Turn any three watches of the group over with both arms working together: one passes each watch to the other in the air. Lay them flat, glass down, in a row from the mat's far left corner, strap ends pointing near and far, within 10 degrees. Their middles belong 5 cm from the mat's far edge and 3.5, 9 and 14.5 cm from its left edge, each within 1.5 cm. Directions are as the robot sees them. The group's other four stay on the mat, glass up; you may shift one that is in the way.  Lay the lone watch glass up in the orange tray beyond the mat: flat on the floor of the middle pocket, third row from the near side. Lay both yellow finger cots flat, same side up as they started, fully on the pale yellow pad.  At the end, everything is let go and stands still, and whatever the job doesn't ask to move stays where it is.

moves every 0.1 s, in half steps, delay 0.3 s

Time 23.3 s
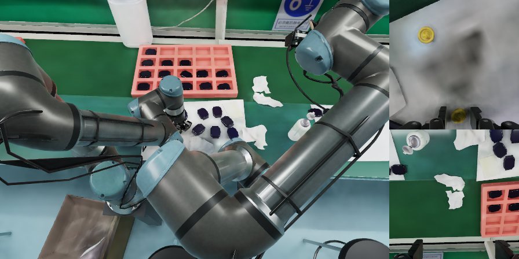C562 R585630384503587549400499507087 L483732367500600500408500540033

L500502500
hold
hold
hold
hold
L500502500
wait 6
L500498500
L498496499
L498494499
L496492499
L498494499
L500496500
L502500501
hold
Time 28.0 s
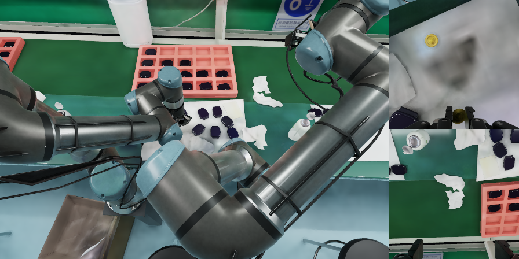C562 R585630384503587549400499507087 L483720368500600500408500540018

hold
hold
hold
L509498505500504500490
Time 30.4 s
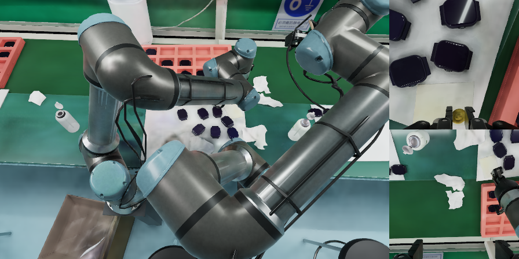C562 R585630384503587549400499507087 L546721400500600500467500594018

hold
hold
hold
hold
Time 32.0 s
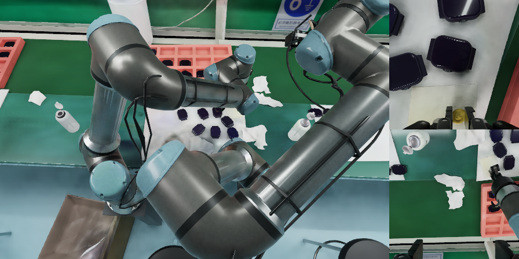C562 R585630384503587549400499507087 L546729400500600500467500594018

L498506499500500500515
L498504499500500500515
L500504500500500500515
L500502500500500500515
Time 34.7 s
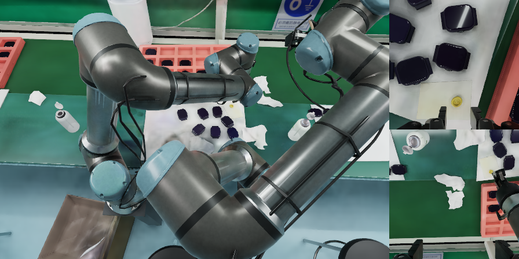C562 R585630384503587549400499507087 L546716400499600500467500594033

hold
L496498494
L487492478500494500500
L471484452500486500500
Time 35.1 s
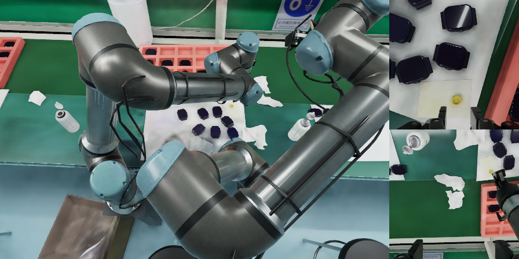C562 R585630384503587549400499507087 L546715400500600500467500594033

L451476421500478500500
L430468392500468500500
L408464366500460500500
L384466346500452500500
L363474333500446500500
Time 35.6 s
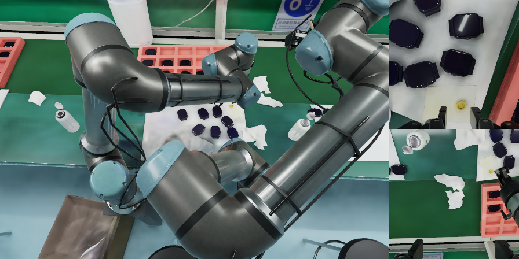C562 R585630384503587549400499507087 L542712394500600500461500592033

L344488326500440500500
L329504327500438500500
L318522333500436500500
L313538344500438500500
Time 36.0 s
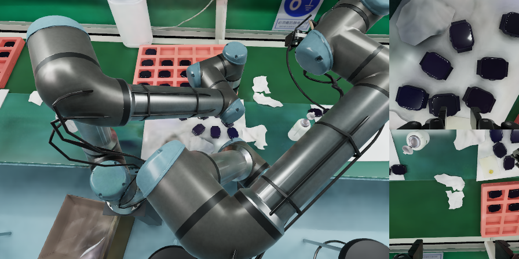C562 R585630384503587549400499507087 L531708378500600500446500584033

L316554360500440500500
L324566379500442500500
L340572398500448500500
L360574418500454500500
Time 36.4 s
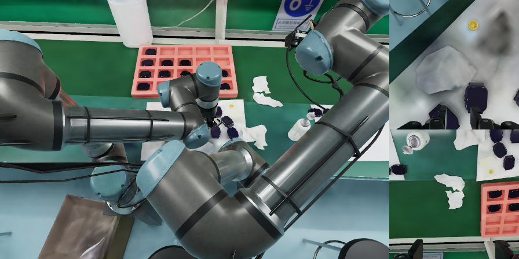C562 R585630384503587549400499507087 L507709356500600500424500565033

L387566437499462502500
L417554455499472502500
L446536473499482502500
L468524483500490500500
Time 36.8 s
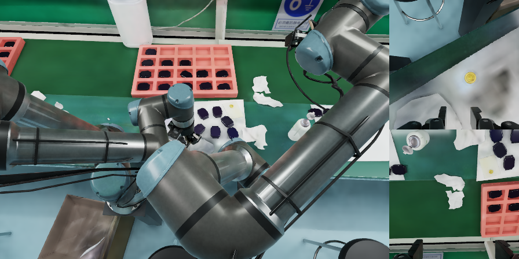C562 R585630384503587549400499507087 L489717344500600500412500547033

L482514491
L491508495
L494506498
L496504499
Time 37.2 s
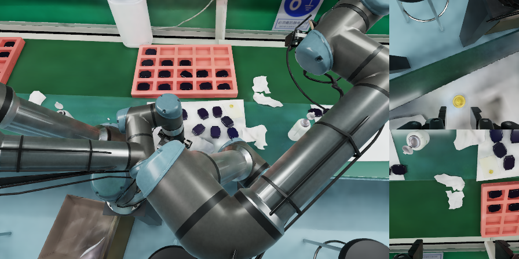C562 R585630384503587549400499507087 L483721340500600500409500541033

L498504499
hold
hold
hold
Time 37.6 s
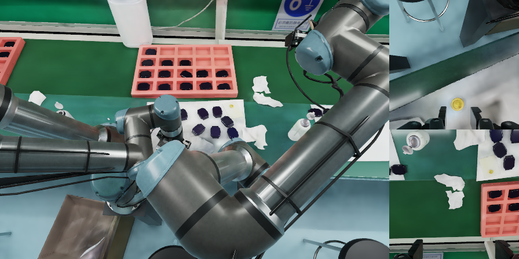C562 R585630384503587549400499507087 L482722340500600500409500540033

L502512501
L504540501
L502566501
L500572500
L498558499
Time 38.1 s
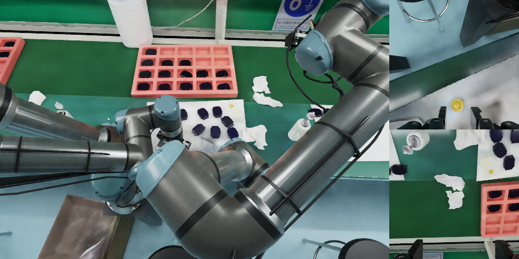C562 R585630384503587549400499507087 L482723340500600500409500540033

L498538499
L498520499
L500508500
hold
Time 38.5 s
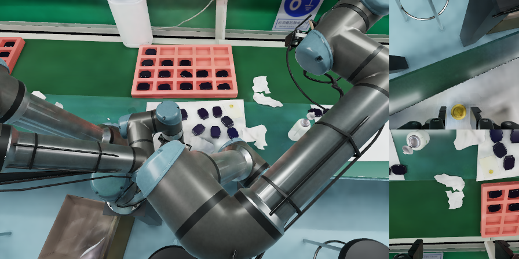C562 R585630384503587549400499507087 L482731340500600500409500540033

hold
hold
L500496500
L500496500
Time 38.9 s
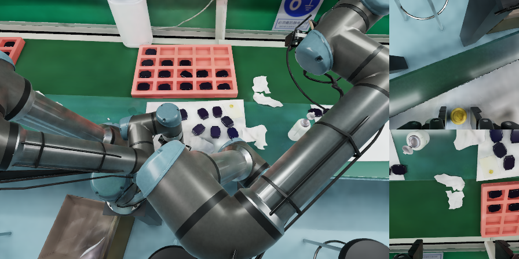C562 R585630384503587549400499507087 L482732340500600500409500540033

L502496501
L502496501
hold
hold
hold
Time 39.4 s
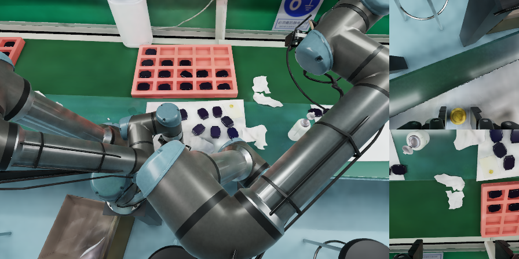C562 R585630384503587549400499507087 L482732340500600500409500540033

hold
L500500500500500500476
L500500500500500500476
L500500500500500500476
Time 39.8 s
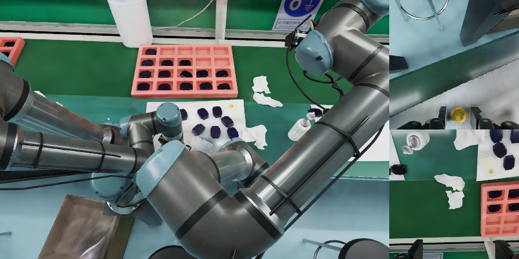C562 R585630384503587549400499507087 L482731340500600500409500540033

hold
L500500500500500500489
L500500500500500500490
L500500500500500500490
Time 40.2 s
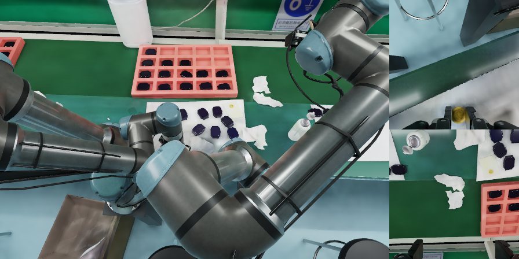C562 R585630384503587549400499507087 L482731340500600500409500540020

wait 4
L500490500
L500478500
L500454500
L500430500
L500418500
L500412500
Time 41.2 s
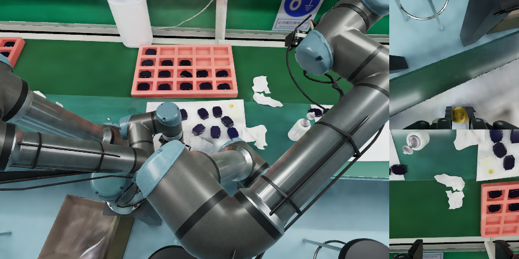C562 R585630384503587549400499507087 L482730340500600500409500540019

L498432499
L498452499
L498472499
L498486499
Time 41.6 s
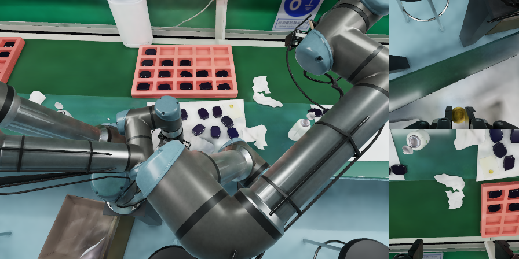C562 R585630384503587549400499507087 L482722340500600500409500540019

L500494500
hold
hold
L506496502499502502490
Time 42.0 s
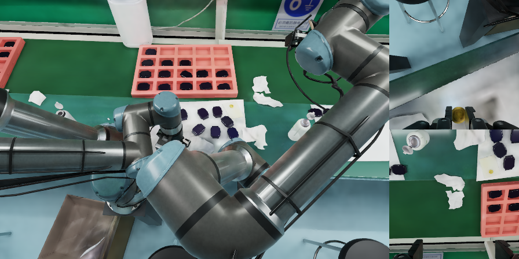C562 R585630384503587549400499507087 L482717340500600500409500540019

L522488509499508502490
L550474521499518502490
L582462538500528500490
L617452558500540500490
L650450579498550499490
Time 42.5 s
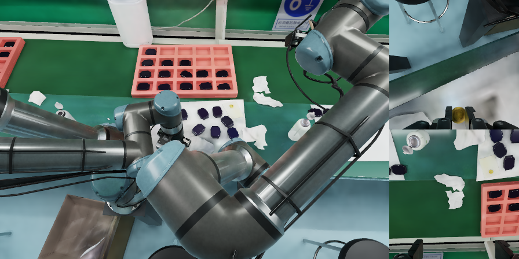C562 R585630384503587549400499507087 L483716341500600500409500541019

L678456601500558500490
L698470619500564500490
L711492637500568500490
L713516653500570500490
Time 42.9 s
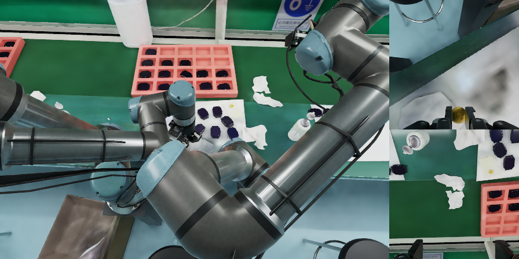C562 R585630384503587549400499507087 L498710348500600500418500557019

L661522622500554500490
L654540628500552500490
L643556628500552500490
L639568633500552500490
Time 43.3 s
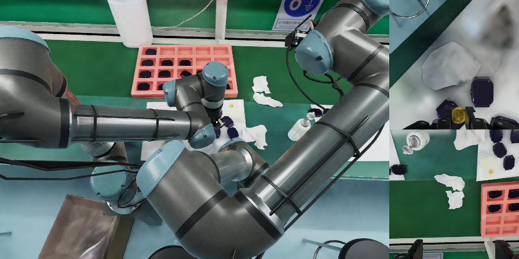C562 R585630384503587549400499507087 L520708362500600500434500575019

L629576631500550500490
L607574616500542500490
L579562589500532500490
L550544560500520500490
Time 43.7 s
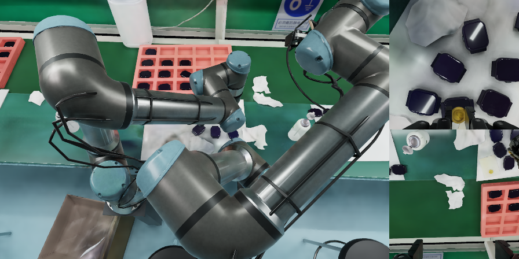C562 R585630384503587549400499507087 L538713377500600500452500588019

L528530534500512500490
L514518518500506500490
L505510508
L502508505
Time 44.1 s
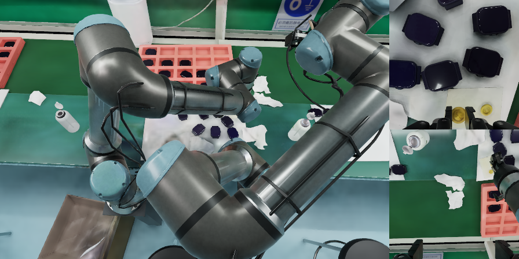C562 R585630384503587549400499507087 L548720388500600500465500594019

L501506503
L499504502
hold
hold
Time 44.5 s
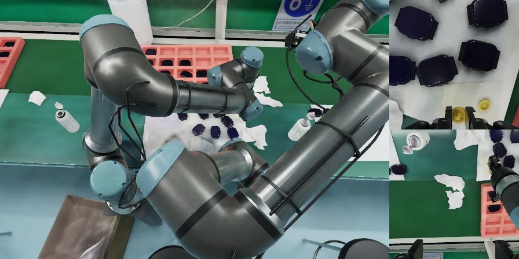C562 R585630384503587549400499507087 L550722390500600500467500594019

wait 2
L496512499
L494524498
L494526498
L494534498
L496538499
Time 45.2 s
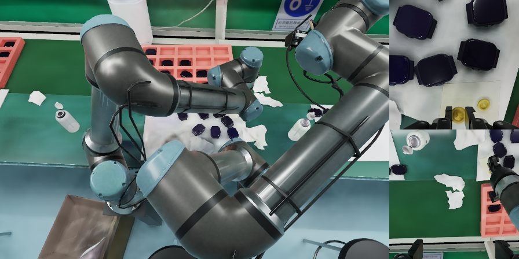C562 R585630384503587549400499507087 L550722390500600500467500595019

L498532499
L498530499
L498526499
L498522499
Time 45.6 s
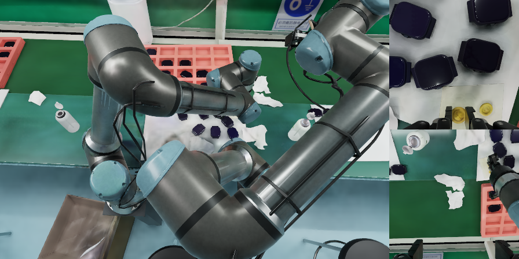C562 R585630384503587549400499507087 L549726390500600500467500595019

L498518499
L498514499
L500510500
L500506500500500500514
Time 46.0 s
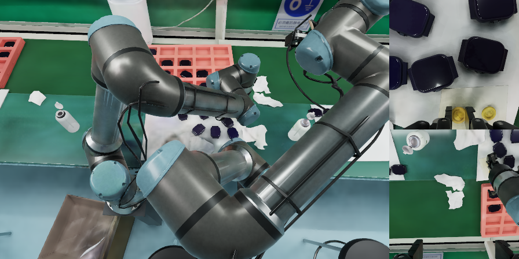C562 R585630384503587549400499507087 L549729390500600500467500594019

L500504500500500500514
L498502499500500500514
L498502499500500500514
L498502499500500500505
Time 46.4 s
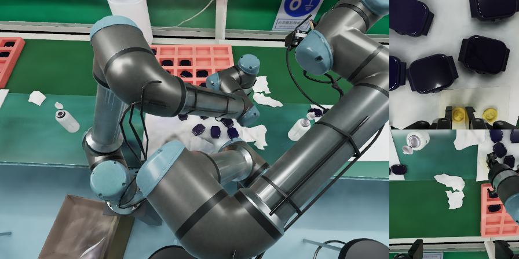C562 R585630384503587549400499507087 L549730390500600500467500594019

hold
hold
hold
hold
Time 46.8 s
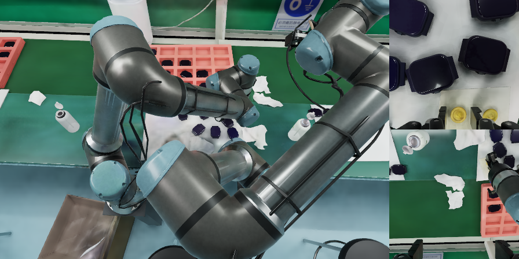C562 R585630384503587549400499507087 L549731390500600500467500594033

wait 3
L500488500
L500476500
L500448500
L502422501
L504406501
L502400501
L502422501
L502444501
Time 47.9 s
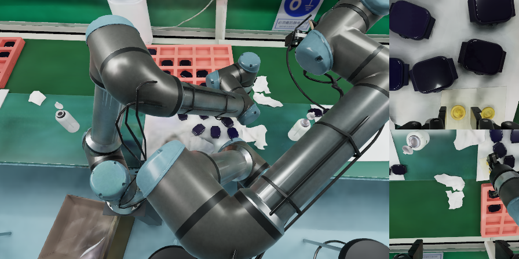C562 R585630384503587549400499507087 L549725390500600500467500594033

L502466501
L502480501
L502488501
L502492501
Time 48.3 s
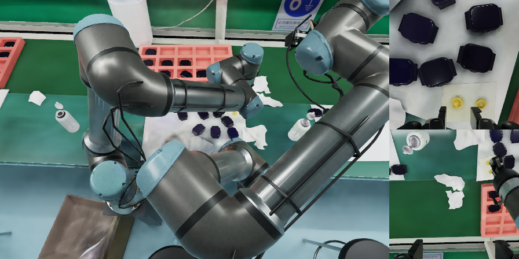C562 R585630384503587549400499507087 L549717390500600500467500594033

L502494501
hold
hold
hold
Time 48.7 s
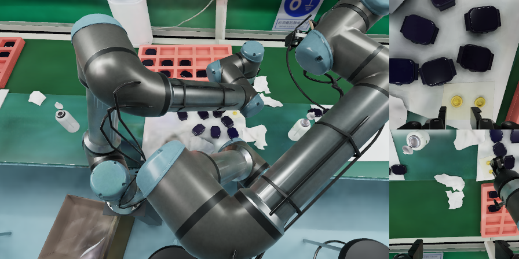C562 R585630384503587549400499507087 L549715390500600500467500594033

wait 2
L484502509
L434500532500496500500
L360498562500492500500
L274498586500486500500
L298498574500486500500
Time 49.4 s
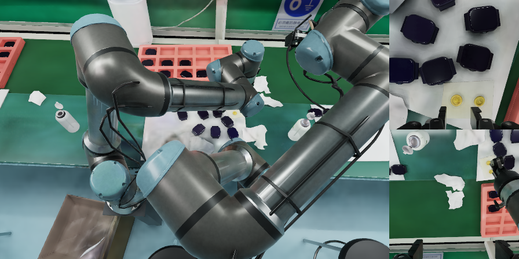C562 R585630384503587549400499507087 L548715391500600500467500594033

L238500573500482500500
L299500549500486500500
L238504540500484500500
L298504525500488500500
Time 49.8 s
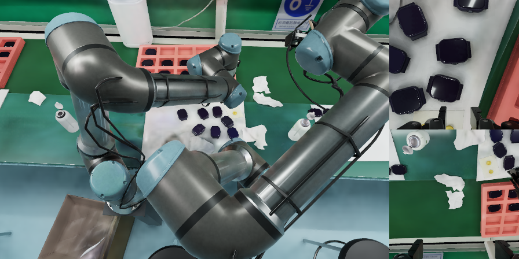C562 R585630384503587549400499507087 L528714399500600500463500593033

L239510511499484502500
L298508501497488501500
L249514483497484501500
L225520458500480500500
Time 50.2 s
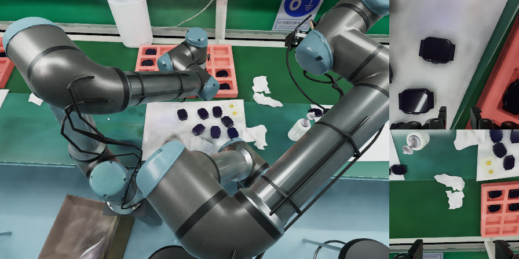C562 R585630384503587549400499507087 L501714405500600500457500590033

L275518460500484500500
L274520441500484500500
L302522435500486500500
L339520440500488500500
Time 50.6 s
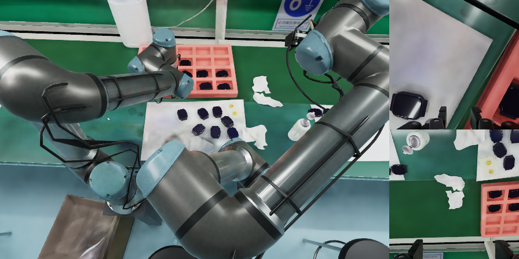C562 R585630384503587549400499507087 L471715404500600500451500587033

L388514452500492500500
L431510469
L464506482
L482504491
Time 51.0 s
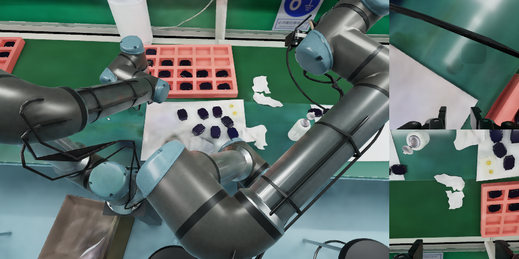C562 R585630384503587549400499507087 L445718397500600500446500584033

L491504495
L495504496
L497502497
hold
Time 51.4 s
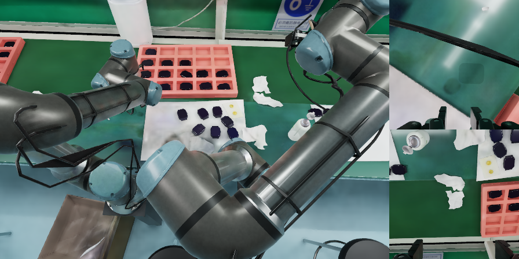C562 R585630384503587549400499507087 L441718395500600500445500583033

hold
R497504503
R488516515497498503500
R473532530493494506500
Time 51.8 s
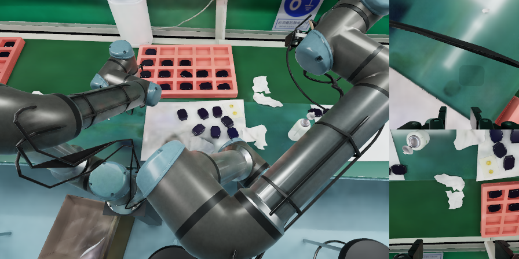C562 R585630384503587549400499507087 L440719394500600500445500583033

R455558551487490510500
R428582571480486514500
R398610587475482516500
R364636598468478516500
R327660598465476512500
